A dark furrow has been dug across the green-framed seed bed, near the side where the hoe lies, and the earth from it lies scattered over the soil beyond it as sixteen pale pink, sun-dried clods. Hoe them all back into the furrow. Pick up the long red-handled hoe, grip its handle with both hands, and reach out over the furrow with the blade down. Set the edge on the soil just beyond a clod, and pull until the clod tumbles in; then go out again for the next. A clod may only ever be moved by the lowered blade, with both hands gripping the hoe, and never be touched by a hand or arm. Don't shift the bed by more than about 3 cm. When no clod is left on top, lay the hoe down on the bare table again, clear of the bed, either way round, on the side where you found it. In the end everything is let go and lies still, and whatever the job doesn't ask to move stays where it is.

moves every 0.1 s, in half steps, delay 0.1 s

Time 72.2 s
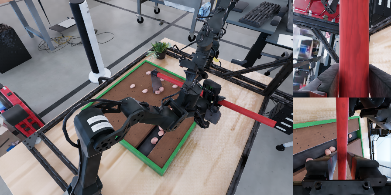C549 R543626358464569437442431457022 L573612339591518537494595469022

R576498429 L573498428
R573500428 L574498427499500498490
R573496428499500498490 L573498428
R553498446 L554500450
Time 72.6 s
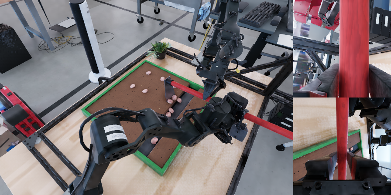C549 R558626343464569437442431457022 L588612324591517537495595469022

R537498463 L536498466
R517498483 L515502484
R508500493 L506498495
R500500500
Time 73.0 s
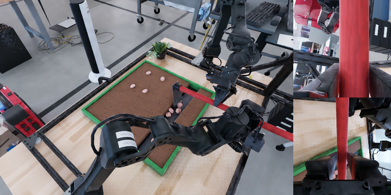C549 R565626337465569437442431457022 L594612318591517537495595469022

hold
hold
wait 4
R498484501 L498484501
R497468505 L495470504
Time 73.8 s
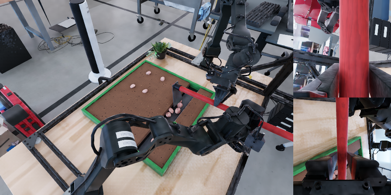C549 R565625337465569437442431457022 L594611318591517537495595469022

R491458526 L488458526
R486458544 L484458543
R476476582 L477472581
R470492608 L473490609501498502490
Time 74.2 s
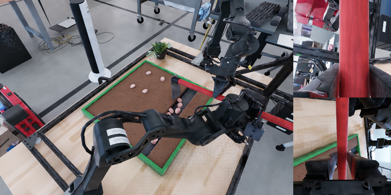C549 R563618344465569437442431457022 L592604325591517538495595469022

R471504618 L469502620
R472506612 L472504612
R482524577502498499490 L483522575
R490538543 L493538543
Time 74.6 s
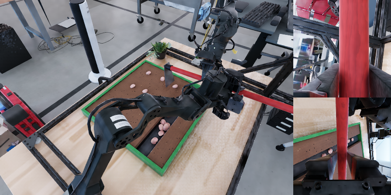C549 R557618366465569437442431457022 L586604347591517538496595468022

R508542506 L507542508
R519536486 L518542487
R544518459 L541522459
R561506442 L559510440
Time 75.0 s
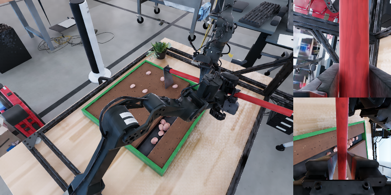C549 R559625367465569437442431456022 L588612348591518538495595469022

R573500431 L570496431
R574500430 L570498431
R555500447 L553498451
R537498463 L536500466
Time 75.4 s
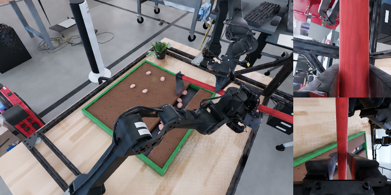C549 R573626354465569436442431457022 L602612335591518538495595469022

R517502486 L515502487
R505500496 L505502493
hold
hold
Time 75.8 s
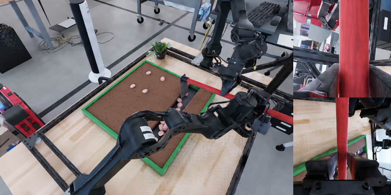C549 R576626350465569436442431456022 L605612332591518538495595469022

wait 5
R498484501 L497486503
R497468503 L496468501
R482458519 L480456517
R469456532 L468452530
R442472558500502500490 L439474555500502500490
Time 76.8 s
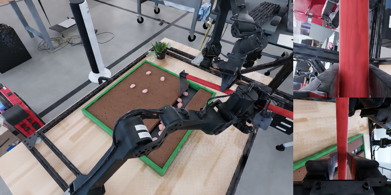C549 R573620353465569437442431456022 L603606334591518539495595469022

R420488575500504500490 L419490571
R402502591501506502490 L399504582501506502490
R397502595501508502490 L392506583501510502490
R394502598501510502490 L385504587501510502490
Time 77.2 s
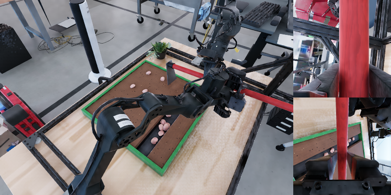C549 R557617368463569438441431458022 L586603349591518536494595469022

R394500598500508500490 L386504586501510502490
R394500598500506500490 L391502587501508502490
R395502599501506502490 L392502589501508502490
R418508582 L414506575501506502490
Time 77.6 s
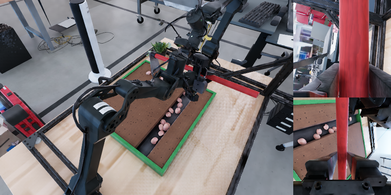C549 R535617388460569440438431462022 L562603367593517531493595469022

R434510568 L433510563
R465532539 L465528536
R486548515 L485544516
R514542485 L514540483
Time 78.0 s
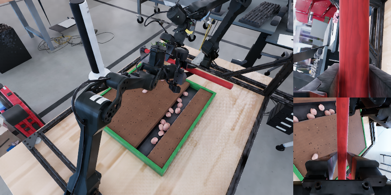C549 R523621399458569441438431463022 L550607378594518530492595470022

R526524466 L529522467
R548510442 L548510442
R560504426 L559502427
R568500420499500498490 L566500421
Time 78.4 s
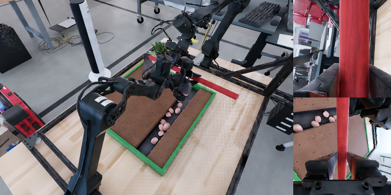C549 R530626391459569441438431462022 L557612369594518529491595470022

R566502421 L568500420499500498490
R565500422 L565498419
R566500421497502500490 L565500419
R566500421 L566498421499500498490
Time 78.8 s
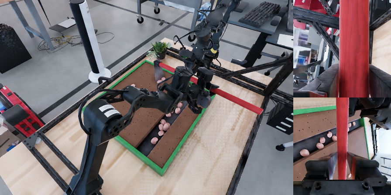C549 R544626375459569441438431462022 L571612353594518529491595470022

R566502421 L566496421
R565498419 L565498419499500498490
R566500421 L565496419
R565500422 L566498421499502498490
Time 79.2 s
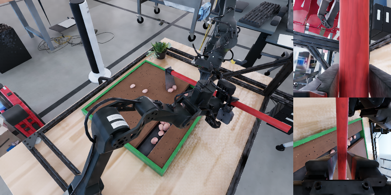C549 R557625359459569440438431463022 L584612337594518529491595470022

R563498424 L565498425
R548500442499500498490 L549496444
R532500461 L532498461
R514500483 L514500485
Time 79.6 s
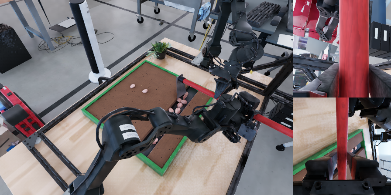C549 R568625346459569440438431463022 L595612324594517528492595470022

R505500493 L505502493
hold
hold
hold
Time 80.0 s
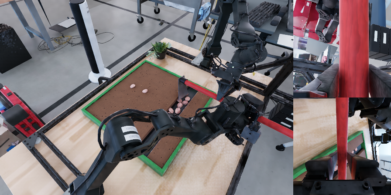C549 R570625344459569440438431463022 L596612322594517528492595470022

R498484501 L498484501
R495470504 L494472502497500500490
R478456511 L477458510
R460454519 L461456516
R430470532 L428476531
